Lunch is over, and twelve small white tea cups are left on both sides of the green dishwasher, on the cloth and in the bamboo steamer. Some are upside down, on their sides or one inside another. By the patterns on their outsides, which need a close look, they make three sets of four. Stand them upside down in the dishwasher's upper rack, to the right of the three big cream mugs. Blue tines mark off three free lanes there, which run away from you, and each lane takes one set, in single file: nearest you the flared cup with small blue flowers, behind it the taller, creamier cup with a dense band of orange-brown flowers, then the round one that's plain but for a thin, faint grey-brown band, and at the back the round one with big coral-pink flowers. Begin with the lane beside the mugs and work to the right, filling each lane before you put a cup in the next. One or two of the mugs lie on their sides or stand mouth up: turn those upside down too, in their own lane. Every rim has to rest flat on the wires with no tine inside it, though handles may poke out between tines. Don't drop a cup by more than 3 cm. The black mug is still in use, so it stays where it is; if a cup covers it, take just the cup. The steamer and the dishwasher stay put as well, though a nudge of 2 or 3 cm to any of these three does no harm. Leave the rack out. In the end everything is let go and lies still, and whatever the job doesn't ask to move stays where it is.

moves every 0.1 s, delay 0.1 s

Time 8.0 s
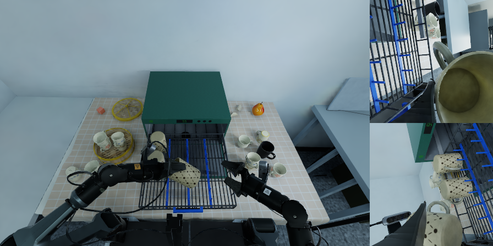C552 R540650313431535563527594477100 L500645310587542524546412487076

hold
hold
hold
hold
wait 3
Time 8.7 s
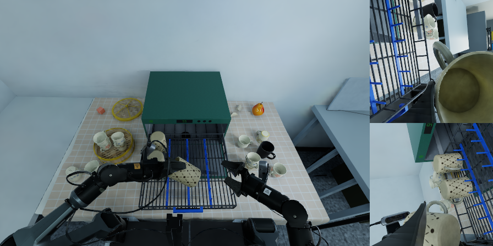C552 R540650313431535563527594477100 L501644310588542525546412487076

hold
hold
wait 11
L500494499
L500488499501501500490
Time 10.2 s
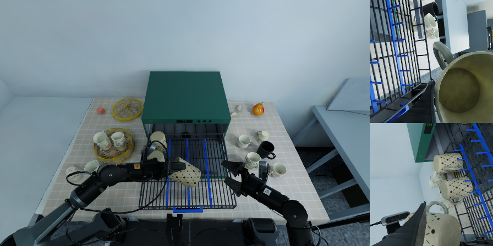C552 R540650313431535563527594477100 L501643310588542524546412486076

R496494502498499504500 L503478503496497495490
R491488504496498507500 L506473508490492490490
R481479506490497514500 L508485515478485484490
R473474508486496519500 L509498522469480479490
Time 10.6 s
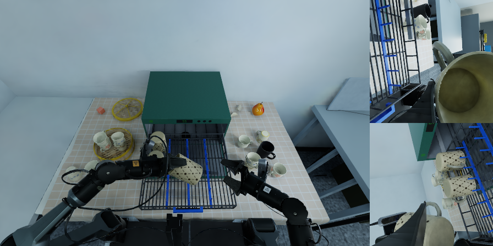C552 R538648313428534560523594475100 L502637311589537525540409494076

R467473508481496521500 L507510527465476476490
R465475507480495520500 L504517529463475476490
R470479504482496516500 L500517524470479481490
R477484503486498513500 L498515519478484486490
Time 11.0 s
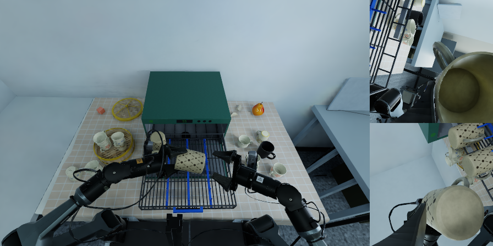C552 R526639315416527547505590456100 L504639320589526537511409539076

R488490502492500508500 L499510510488491492490
R495494502496501504500 L500507504494496497490
R498497501 L500505501497498499490
R499498501 L500505500
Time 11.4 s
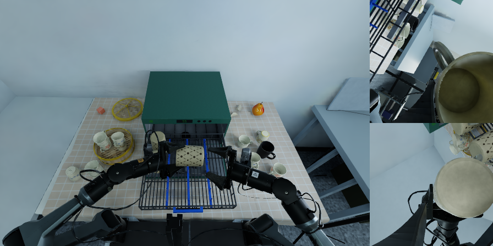C552 R523637316414525545500587450100 L504640323588524542501412548076

L500505500
L500506500
L500505499
L500503500
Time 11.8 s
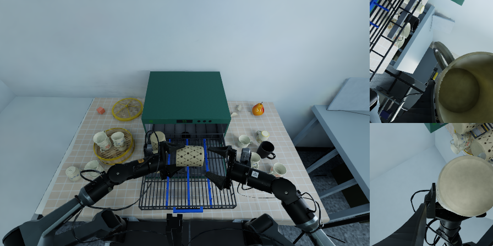C552 R523637316414525545499586450100 L504641323587525542501413549076

hold
hold
hold
R497506503500500499500
R493513506499500498500
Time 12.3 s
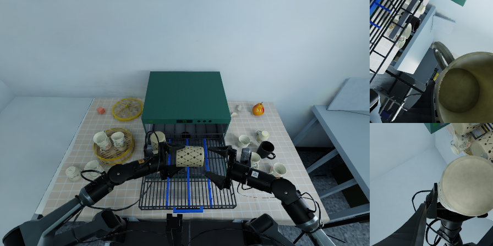C552 R523637316414525545498586450100 L504641323587525542501413549076

R484517511
R477519515
R474513515
R474506514501500500500
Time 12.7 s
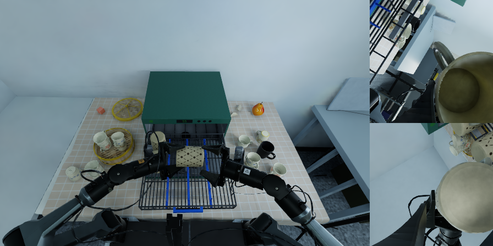C552 R518640319414526545499586449100 L504641323587525542501413549076

R481503510
R487500507
R493499503
R497499501
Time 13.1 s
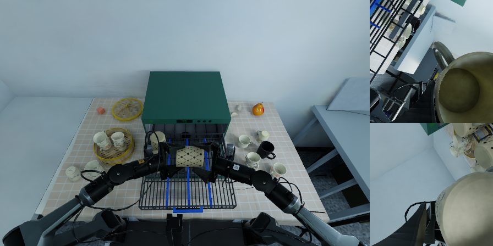C552 R512642323414526545500586449100 L504641323587525542501413549076

hold
hold
R500499500501500501464
R500499500501500501464
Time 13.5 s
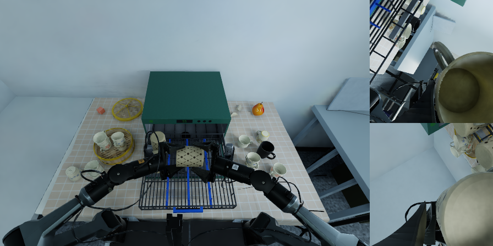C552 R511642323414526545499586449087 L504641323587525542501413549076

R500500500500500500478
R500502500499500500491
R500501500499500500491
R500501499499500500491
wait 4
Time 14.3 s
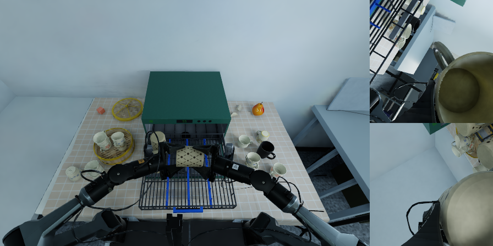C552 R511641323414525545499587450074 L504641323587525542501413549076

L500500500500500500522
L500500500500500500522
L500500499500501501515
R500496500 L500502498
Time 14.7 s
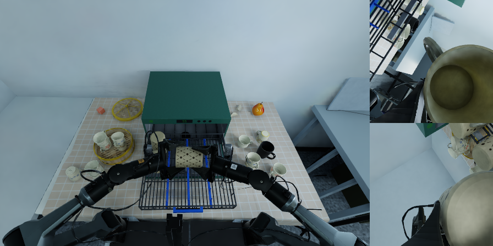C552 R511644323415527545500585447074 L504641323587524543500413550097

R500496500 L500502498
R501496500 L500502498
R500496500 L500502498
R500496500 L492499495501501501500
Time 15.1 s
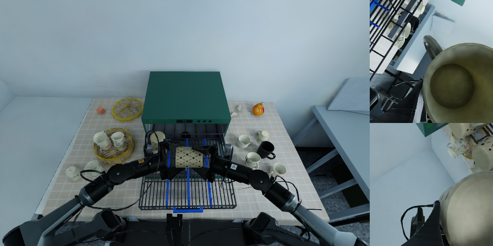C552 R511644323415527544500585448074 L504641323587525542500413550097

R501496500 L484495491502501501500
R501496500 L472495490504500504500
R501497500 L464498490506499506500
R495501495505495496490 L460506508512497515500
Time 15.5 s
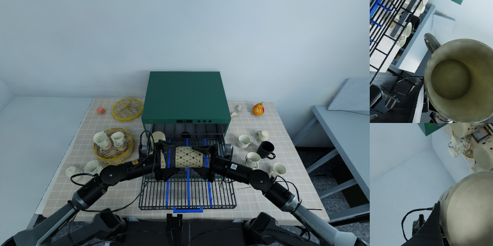C552 R511643323415527544500585448074 L496638320587525542503412547097

R489504490508490491490 L459514523518496523500
R477507485515482484490 L456523539524497534500
R468509482521476479490 L452527548526498540500
R463513480527471475490 L446530553524501544500
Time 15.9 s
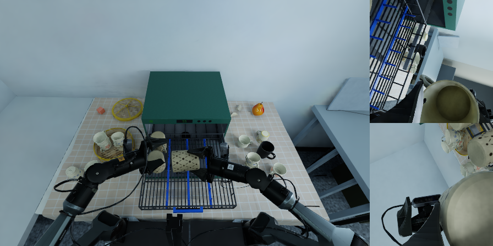C552 R505645319412534534520590461074 L482642331575537555528407524097

R463516479529469474490 L441531553521502545500
R465519480531468474490 L436530549517505544500
R467521481532468474490 L433530546514506543500
R469523483533467475490 L430529539509508541500
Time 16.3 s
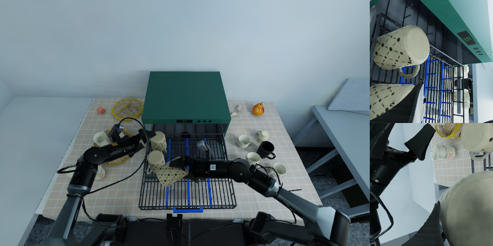C552 R494650313415551517551586497074 L464650347556552564565424505097

R471524485533467476490 L427531536506508540500
R473525488533467477490 L423528529504510538500
R474525489533467477490 L421528526502510536500
R475525492534468478490 L419529521499511534500
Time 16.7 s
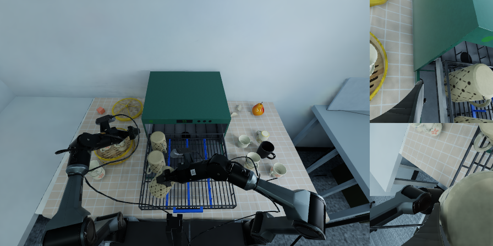C552 R483660306430572506563557552074 L437660360533568566593463492097

R476525493534468478490 L419530517497512532500
R475522496534469481490 L420531512495513529500
R474518497533470483490 L422532508493514527500
R479512498526477487490 L430535504492515523500
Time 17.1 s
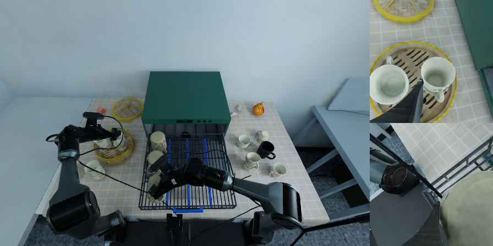C552 R476668303445583509549523584074 L413667366517577562598493482097

R484508499519483490490 L437538502491516520500
R492503501511491495490 L452532500492514514500
R496500502506496498490 L464525499494510510500
R498498503503499500490 L481514498496506505500
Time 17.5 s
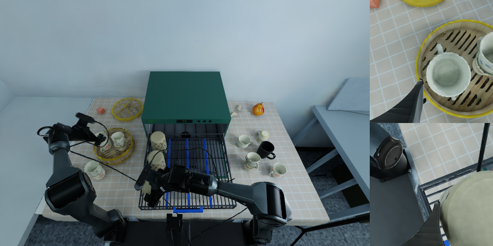C552 R471672302453587515533502594074 L393677367509584554593512466097

R498497503 L492508498498503502500
R498497503 L498505499
R499497503 L500505499
R499497502 L501505499
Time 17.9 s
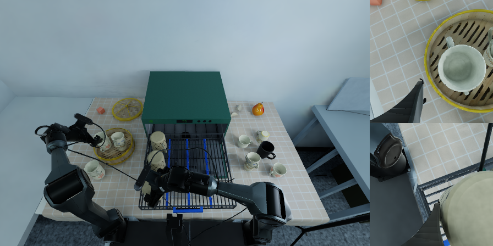C552 R471671303453587515532501595074 L389679367507585552592515463097

R499498501 L501505499
L501504499
L501504499
L501503499
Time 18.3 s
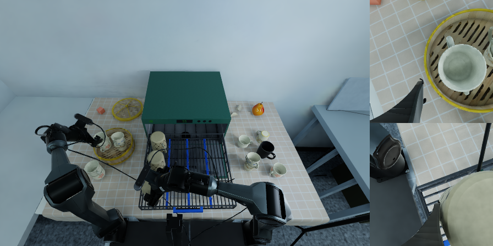C552 R471671303453587516532500595074 L389680367507585552592515463097

L501502499
L501502499
L501502499
hold
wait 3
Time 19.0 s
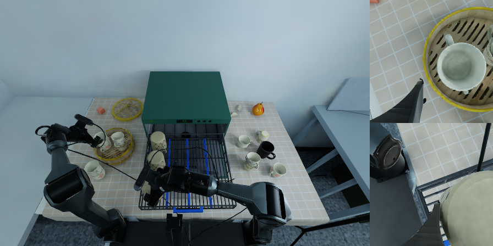C552 R471671303453587516532500595074 L389680367508585551592514462097

hold
R500508504500501501490 L504508506
R500515507 L507516513501500499500
R500525506 L507528519
R501531504 L506535524502500501500
R502529503 L504534523
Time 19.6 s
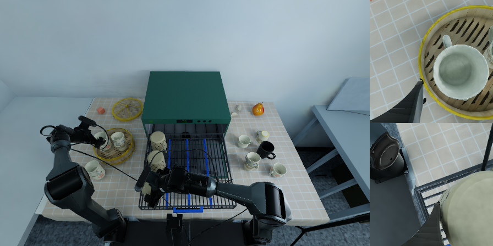C552 R470676303452586516532500595074 L391687370509586550592512462097

R502526503 L502529521
R501517501 L498517515
R500511497 L494508509501500502500
R500506498 L495502505
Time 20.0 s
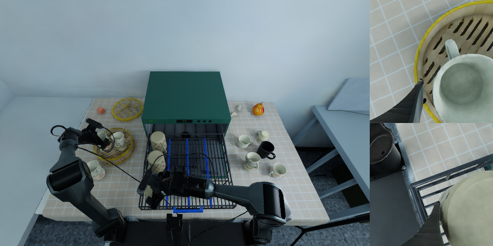C552 R471682303452586517532500595074 L392697374509586550592512462097

R501505499 L496498504
R502505499 L496496504
R502505499 L497495505502500503500
R502505499 L497495505502500503500
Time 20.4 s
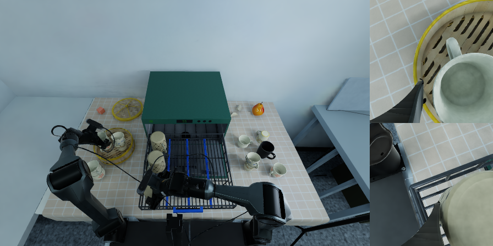C552 R470682303451586517533500594074 L392698374510586550592512462097

R502504500 L496495504
R501503500 L497496504
L498496503
L499497502
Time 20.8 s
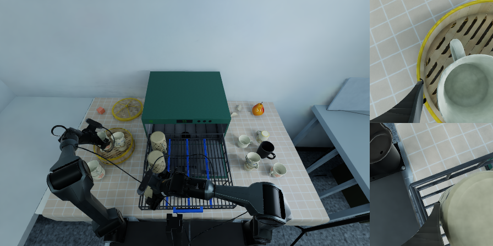C552 R471683303452586517533500594074 L391697375508586551592514462097

hold
hold
hold
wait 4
R501501500500499500514 L500499500500500500460
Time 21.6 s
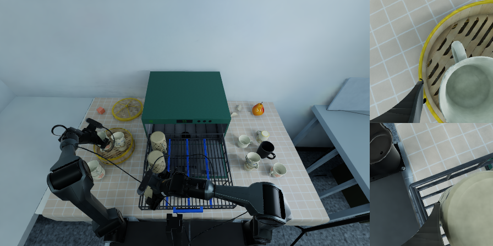C552 R471683303451586517533500594074 L391697376507586551591515462097

R501501500500499499512 L500499500500500500460
R501501500500499499508 L500500500500500500473
R502502499 L500500500500500500488
R502502499 L500500500500500500488
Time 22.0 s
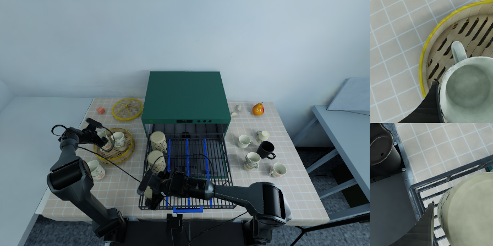C552 R470683303451585517532500595085 L391697376507586551591515462069

R502502499 L501500500500500499488
R506490496498500500500
R510478494498501501500
R519462496498502502500 L502491498
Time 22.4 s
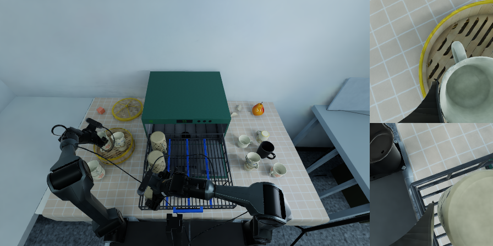C552 R471682302451586516532500595085 L391697376507586551591515462069

R526451499498504502500 L503482496500501500490
R531449504492510503500 L507465496
R533452509486517504500 L509453496501501499490
R529462519477526508500 L524444494502498493490
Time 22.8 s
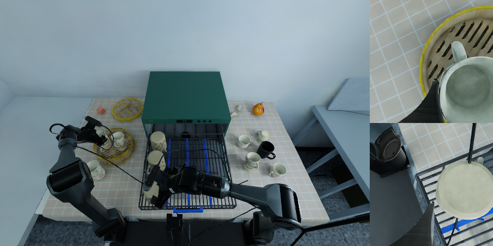C552 R479668302450585515537505593085 L391691375508586551591515461069

R525470526471533511500 L538441491504496488490
R521478530467537512500 L556449486504495482490
R520482530465538512500 L568456484504495478490
R520481530464538514500 L576462484503495474490
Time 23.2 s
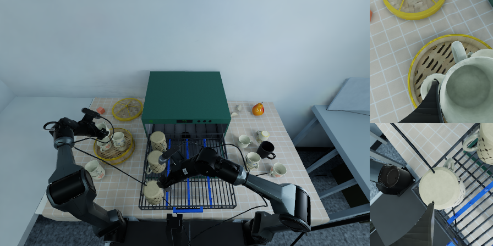C552 R487658310444583509564535568085 L403672372515582556593507465069

R519479530465538516500 L579466485502496472490
R519478530465537517500 L580468486501496470490
R520479530464537517500 L580469487500497469490
R520479532464536519500 L579469489499497468490
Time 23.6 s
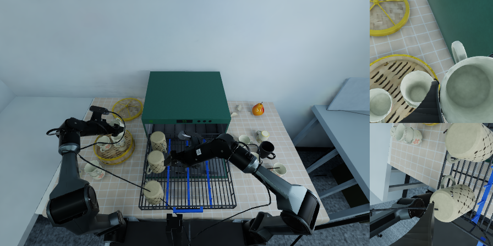C552 R494651321433574506573565518085 L428660368534573559593483468069

R521479533463535519500 L578468490498497467490
R523479535463535521500 L578468488495498465490
R525479537463535522500 L577467486492499464490
R528479538464534524500 L577468484488500463490
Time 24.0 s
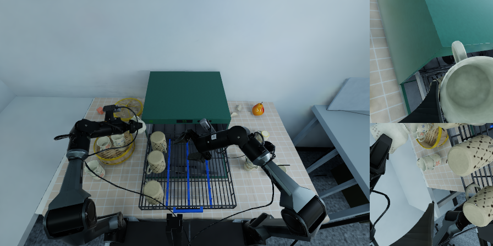C552 R503644335419558511548576457085 L456648363559558557580447472069

R530479540465534525500 L577469483485501463490
R532480538468532525500 L578476487479502463490
R533482537470530525500 L579483491474502463490
R527487529476524520500 L577492497470501466490
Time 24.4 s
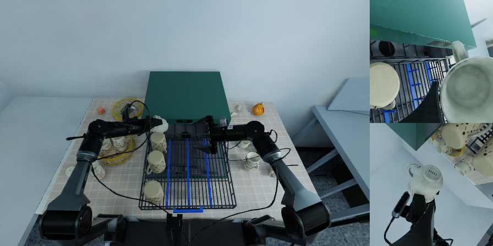C552 R513638347412541525506561421085 L482639356580542544553417484069

R521492522482518516500 L573497502468500470490
R512496512490510509500 L557501504474499478490
R506497506495505505500 L542500505480498484490
R503498503497503503500 L523498505489498491490
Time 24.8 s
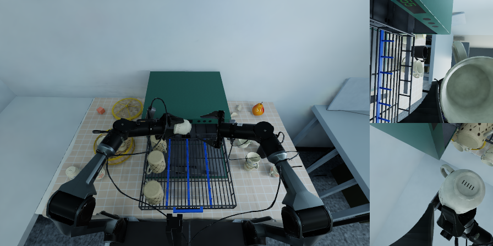C552 R518636352412534532488550414085 L501640355589533533532406509069

R502499502498502502500 L510497505494498495490
R502499502 L503497504498499497490
R502500502 L502497503
L502498503
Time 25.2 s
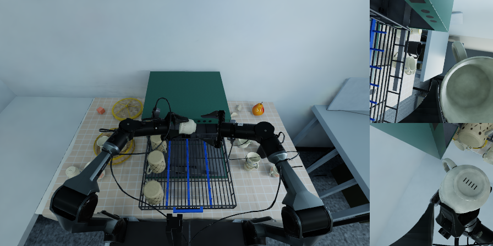C552 R519636352412534533486549414085 L505640356590531532527405516069

L501498503
L501499502
L501499502
hold
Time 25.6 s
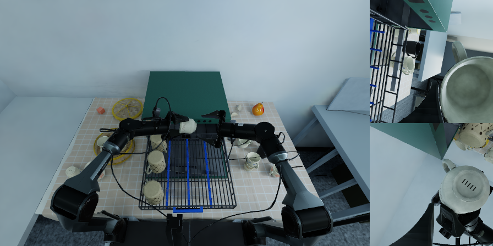C552 R519636352412533533485548414085 L506639356590530532526405517069

hold
hold
hold
R492505503500500498510
R484510505499499496510
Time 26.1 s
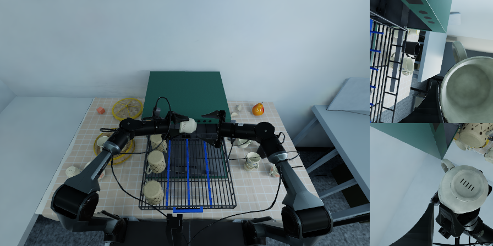C552 R519636353412533534485548414089 L506639357590530532526405516069

R473514509499499495505
R466517512499500495500
R466514512500500498500
R469510511
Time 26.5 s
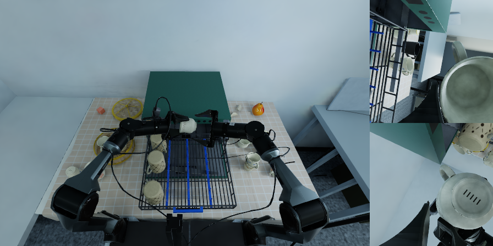C552 R511639355413536533486547413094 L506639357590530532526405516069

R481505508501501500500
R491501506
R496500504
R497500502
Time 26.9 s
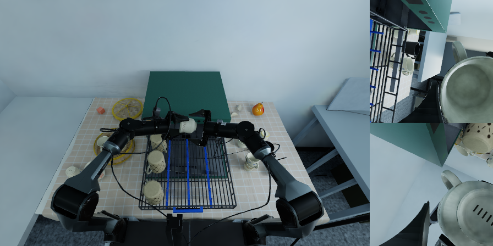C552 R506641357414536535485548413094 L506639357590530532526405516069

R496501502
R496501502
R496500501
R497501502
R498501501
R498501501
hold
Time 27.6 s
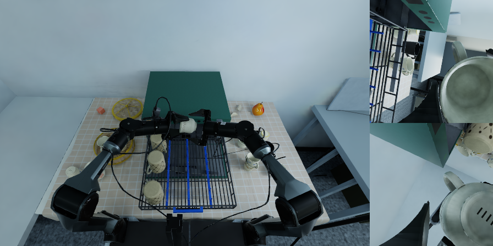C552 R506641358414536535485548413094 L506639357590530532526405516069

hold
hold
hold
hold
R500500500500500500460
